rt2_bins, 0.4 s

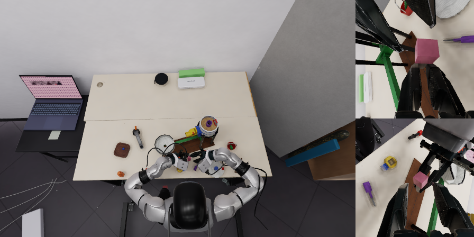R 243 -36 164, 3 78 -62, 56 50 66, 35. L 270 -8 126, 33 -75 -57, -69 21 -69, 9. Camera 20 39 1116, 44 0 -90, -2 -100 -1

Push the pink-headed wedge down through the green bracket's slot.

0 129 134 124 128 128 128 147 128 128 128 128 128 128 255
